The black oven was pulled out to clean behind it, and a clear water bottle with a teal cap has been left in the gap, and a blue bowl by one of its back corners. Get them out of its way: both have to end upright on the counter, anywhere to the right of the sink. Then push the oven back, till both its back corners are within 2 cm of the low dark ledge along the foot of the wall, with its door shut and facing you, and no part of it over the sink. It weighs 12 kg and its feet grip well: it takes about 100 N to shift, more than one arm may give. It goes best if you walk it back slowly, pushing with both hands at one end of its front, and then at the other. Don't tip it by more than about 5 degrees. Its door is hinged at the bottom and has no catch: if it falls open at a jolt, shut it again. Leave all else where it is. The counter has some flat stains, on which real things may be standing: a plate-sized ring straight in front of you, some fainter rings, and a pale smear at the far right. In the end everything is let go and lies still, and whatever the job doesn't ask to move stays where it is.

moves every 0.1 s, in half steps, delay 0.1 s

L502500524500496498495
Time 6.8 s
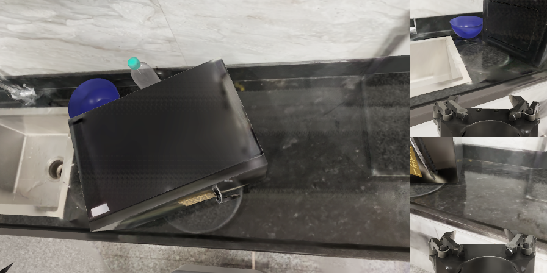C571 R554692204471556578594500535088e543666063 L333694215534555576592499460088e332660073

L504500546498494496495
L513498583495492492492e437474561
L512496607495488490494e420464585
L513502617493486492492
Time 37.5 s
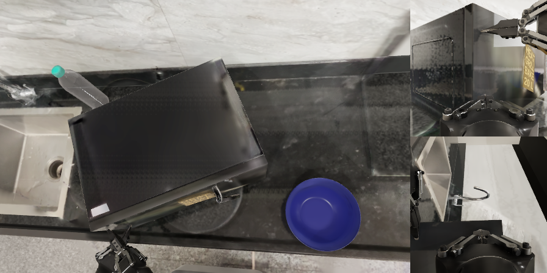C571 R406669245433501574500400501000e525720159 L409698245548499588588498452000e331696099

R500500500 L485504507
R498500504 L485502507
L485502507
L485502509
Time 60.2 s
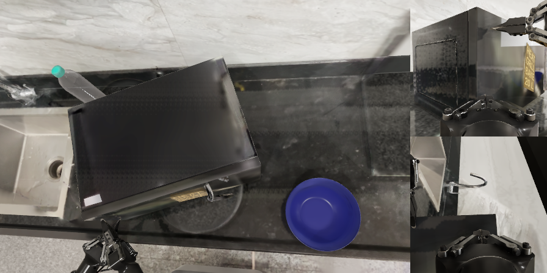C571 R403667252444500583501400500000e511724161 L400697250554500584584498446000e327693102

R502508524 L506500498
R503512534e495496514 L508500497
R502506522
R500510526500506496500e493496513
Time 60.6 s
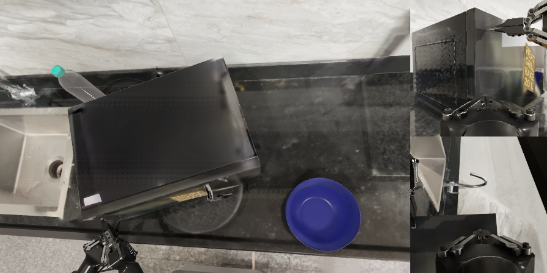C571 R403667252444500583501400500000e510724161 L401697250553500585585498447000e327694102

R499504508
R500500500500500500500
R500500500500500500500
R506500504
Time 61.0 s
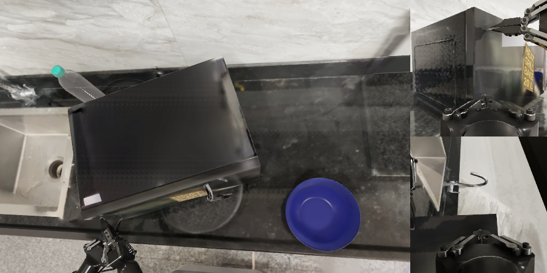C571 R403667251444499583502400500000e510724162 L401697249554500584584498446000e327694102

R502504506
hold
hold
R494506498
R488510497500502498500
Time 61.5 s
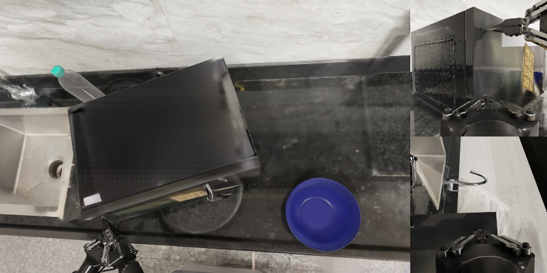C571 R403667251445499583501400500000e510724161 L401697249554500584584498446000e327694102

R486512495
R486514495
R490512497498502498500
R494506502
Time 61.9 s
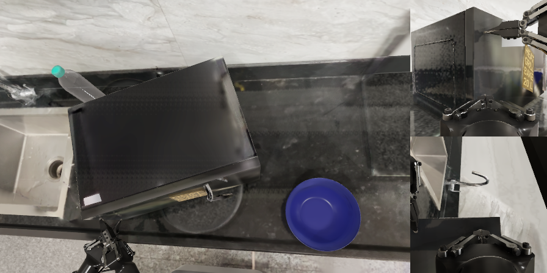C571 R400669251446500584501400500000e508724161 L401697249554500584584498446000e327694102

R496504506
R501502512
R503498512
R505496512
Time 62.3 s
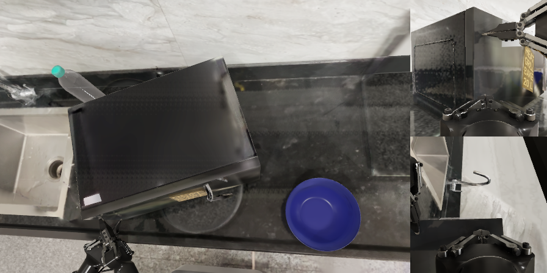C571 R400669251445501584500400501000e507724162 L401697249554500584584498446000e327694102

R507496515
R507496515
R507496517
R510496519
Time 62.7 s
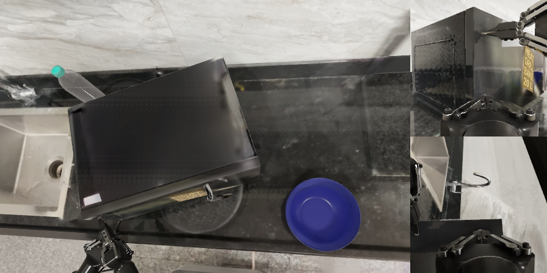C571 R399669251445501583500400502000e508724162 L401697249554500584584498446000e327694102

R510494523
R512494525
R510494527
R510494529
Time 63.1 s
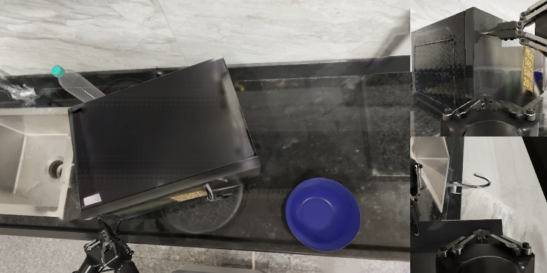C571 R399669251444501583500400502000e508724162 L401697249554500584584498446000e327694102

R508494531
R507494534
R505496536
R503496538
R505496538
R505496538
R503496538
R503496538
R505496538
R503496538
R503496538
R505496538
R505496538
R503496538
R503496538
R505496538
R505496538
R503496538 L502504504
R503496538 L503508510502496502500
R505496538 L497508510
R505496538 L492502507
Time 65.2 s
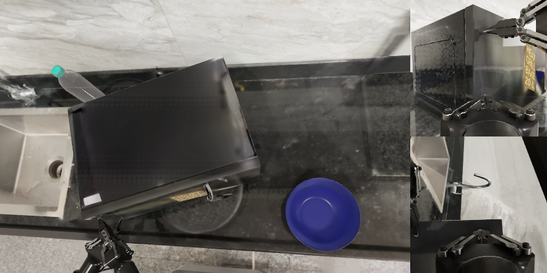C571 R399669251444501583500400502000e508724162 L401699251552499585585499448000e327695103

R503496538 L489498507
R503496538 L487496509
R505496538 L483496511
R503494544502506500500e489494517 L479496514
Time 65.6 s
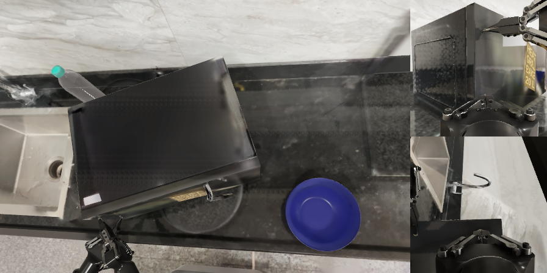C571 R400669251444501583501400501000e508724162 L401699251553499585585499447000e327695103

R503498534e491496515 L475496516
R501498558502506498500e484492525 L473494516
R503502536 L469494518
R503502544502506498500e491494517 L469494518
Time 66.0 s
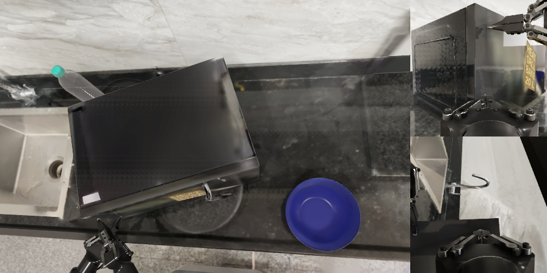C571 R399668252444501583501400501000e508724163 L400698252555500584584499445000e326694104

R504502528 L466494521
R512502527502506498500e496498504 L469494518
R508502521 L466494521
R511506535502508498500e495498508 L462494523502494502500
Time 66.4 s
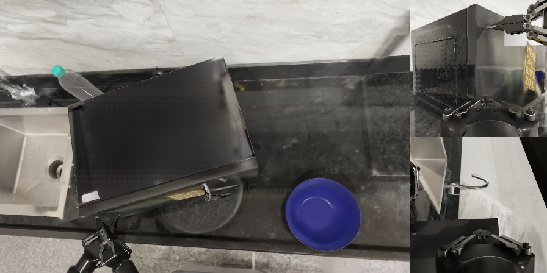C571 R399668253444500583501400501000e507723163 L399698252556500583583498444000e326694105

R508504523 L462494523502494502500
R511506533500506498500e494498506 L462494523502492502500
R506504522 L462494525502492502500
R508506529e496498506 L464494525502492500500
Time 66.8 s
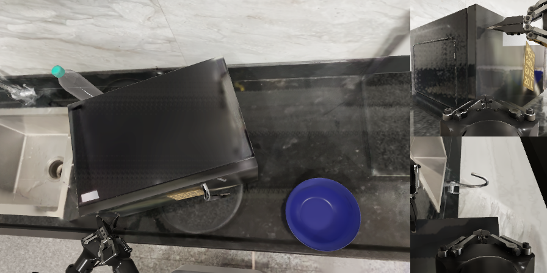C571 R399668254444500583501400501000e507723164 L399698253557500582582498443000e325694105

R508504519 L462494527502492500500
R510506523 L462494525502492502500
R507504517 L462494527502492502500
R507504515 L462494527502492502500
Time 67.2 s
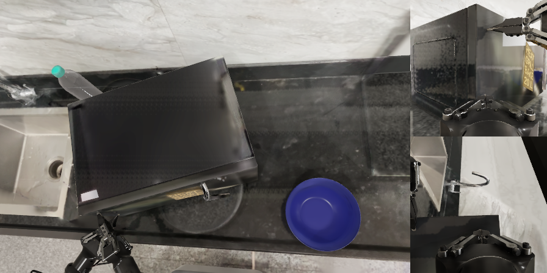C571 R399668254444500583501400501000e507723164 L399698253558500582582498442000e325693106

R507504515 L460494529502490502500
R507504515 L460494529502490502500
R507504515 L460494531502490502500
R507504515 L458494531502492502500
R507504515 L468496525502490502500
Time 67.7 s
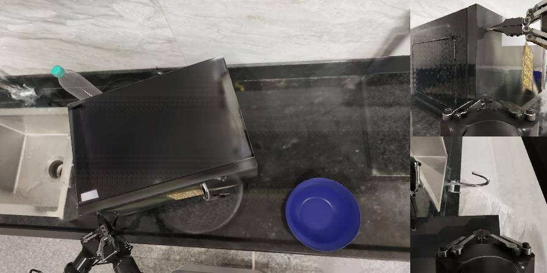C571 R399668254444500583501400501000e507723164 L399698253559500581581498441000e324693106

R507504515 L477496520504488502500
R508506519 L500500500500500500500
R508506521 L500500500500500500500
R507504513 L483496513
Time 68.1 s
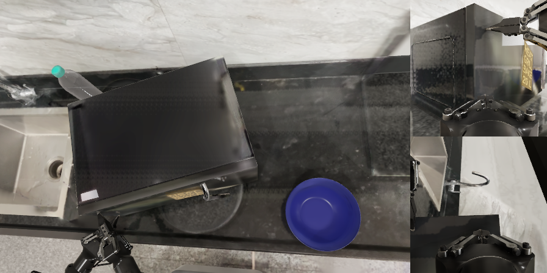C571 R399668253444500583501400501000e507723164 L399698253558500582582498442000e325693106

R508506523 L485496511
R505504518 L489498507
R506506524 L489498507
R505504518 L489498507
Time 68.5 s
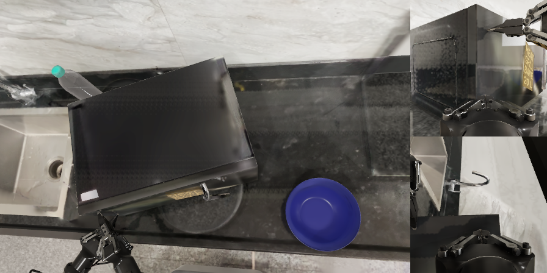C571 R399668254444500583501400501000e507723164 L398698253558500581581498442000e324693106

R500500500500500500500 L489498507
R500500500 L489498507
R504502496 L491498507
R504502496 L491498507
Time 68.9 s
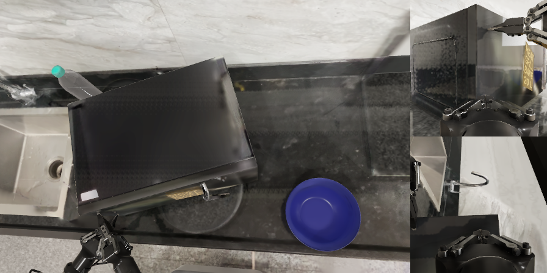C571 R399668254444500583501400501000e508723164 L398698253558500581581498442000e324693106

R504502496 L491498507
L491498507
R502504500 L491498507
R502504500 L491498507
R502504500 L491498507
L491498507
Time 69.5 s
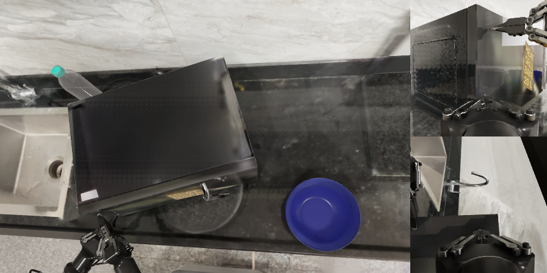C571 R400668253444500583501400501000e508723164 L398698253558500581581498442000e324693106

L491498507
L491498507
L491498507
R502500496 L490498501
R501500490 L492498497
R501500486489500515500 L493500492502490500500
R501500486480498530500 L499500490502482500500
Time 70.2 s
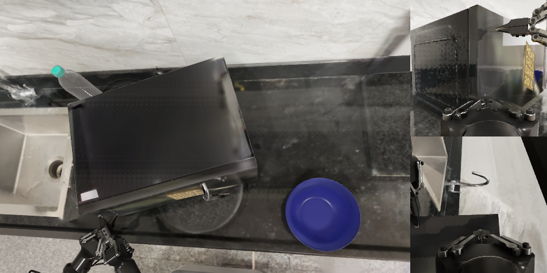C571 R400669252445501583504400504000e506725160 L397698253556500583583499444000e326694104

R499494490470496549500 L501502490502472498500
R500496496461496559500 L505502490500468498500
R500496500453496566500 L509502491500466498500
R500496502449496570500 L513500493500464498500
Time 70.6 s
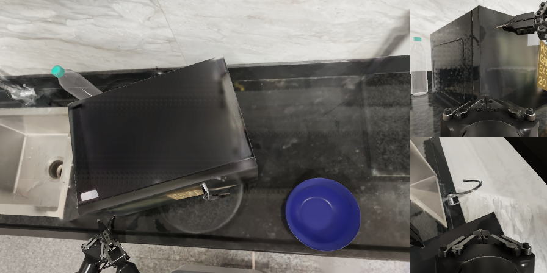C571 R399669250441501580541414531000e498729150 L395699252534500594594500466000e335700099

R500496506449498570500 L516498495500464496500
R500498506449498566500 L516496495502464496500
R498500506451496562500 L514496497502466498500
R501496508455496560500 L516498499500468496500
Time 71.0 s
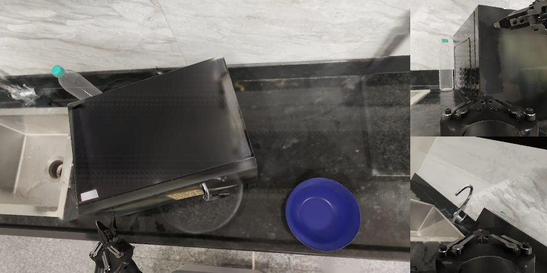C571 R398668249437500578571461558000e492730144 L395700252506499600600501494000e348710097

R501504510464498551500 L512496501502474496500
R501504508480500526500 L514496501502488498500
R500502504494500506500 L508502501
R502498504
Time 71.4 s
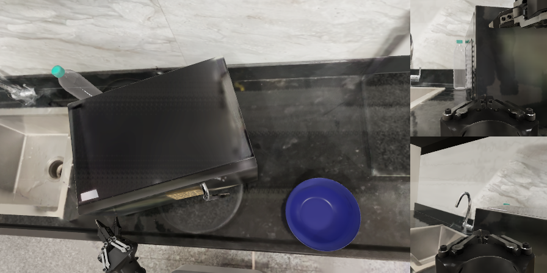C571 R398668250436498577576487563000e492730143 L396699253495499600600500505000e358717099

R502498504
R502498504
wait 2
R498500506500500498500 L504500496
R497500512498500496500 L504500494498500498500
R498498506496500498500 L505500490
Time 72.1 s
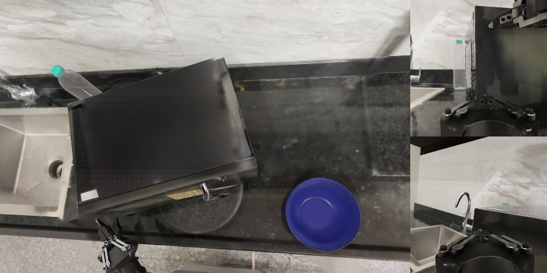C571 R398668251436498577576487563000e492730143 L396700252495499600600500505000e358717099

R502498494 L505498488
R501498492494502502500 L505500490
R502496494492500505500 L504500494500498500500
R498496496492500505500 L504498498
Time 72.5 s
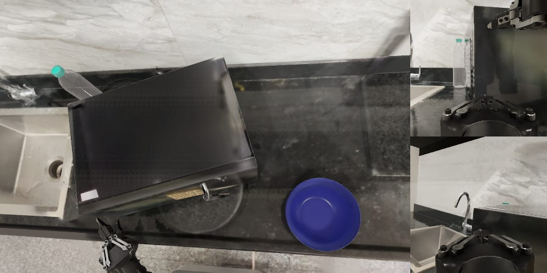C571 R398668251436498577577490564000e492730143 L397700251494500600600499506000e358716098

R502496498492500503500 L504500500500496500500e495504510
R498496498492500503500 L502498502e493504515
R500496500492500503500e620462619 L506500502
R498496502492500503500e624460625 L504502502500498500500
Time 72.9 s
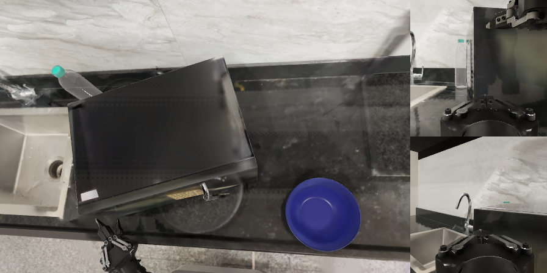C571 R397667250436498577577498564000e496729147 L397699251492500600600499508000e359717099

R504502506496500498500e589464591 L502502502
R498496502 L504502504500498498500
R496498502498500502500 L500500506
R498500504e522486526 L500500506e489504517
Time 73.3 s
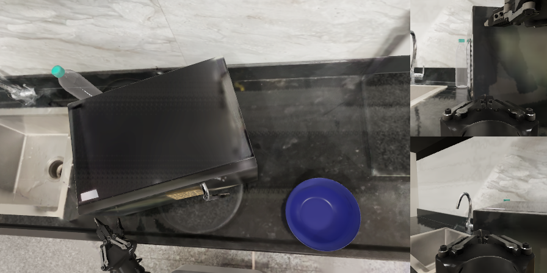C571 R397667251436500577577500564000e508724161 L398700252491500600600499509000e359718100

R500500506e533480534 L500500506e485502517
R502500506
hold
hold
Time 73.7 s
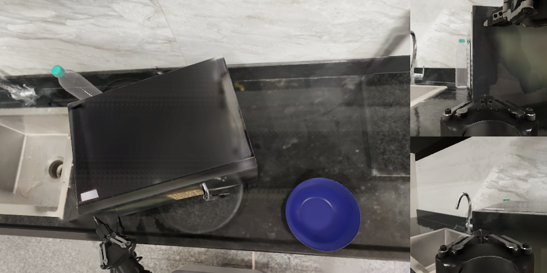C571 R397667252436500577577500564000e511722164 L398700252491500600600499509000e358718102

hold
L498502502500498500500
L496500506
L497500508
L497498508
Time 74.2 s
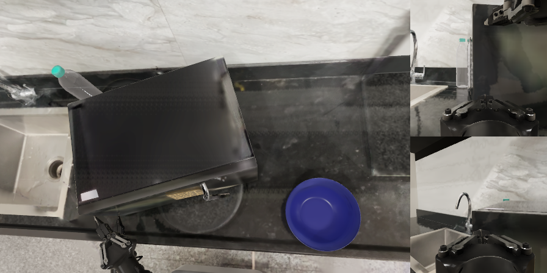C571 R397667252436500577577500564000e511722164 L398700253490500599599499510000e359719103

L497500508
L494498506
L495498508e489502513
L493498511e489502515
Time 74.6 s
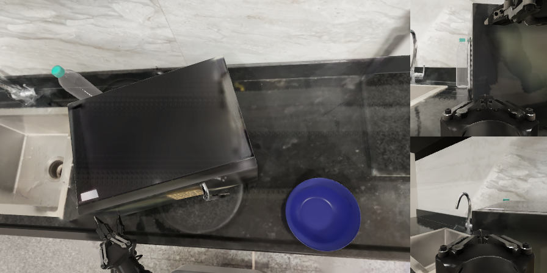C571 R397667252436500577577500564000e511722164 L398700254490500600599498510000e358719103

L491498513
L491498515
L489498519
L488498521
L486498525
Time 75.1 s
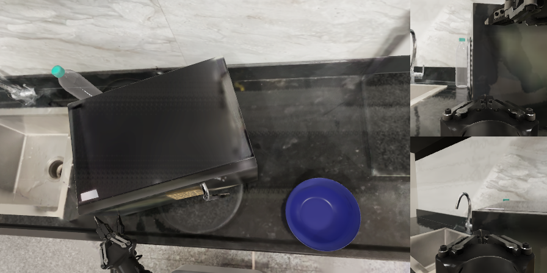C571 R397667252436500577577500564000e511722164 L398700254491500600600498509000e357719104

L484498527
L482498531
L481498536
L481498536
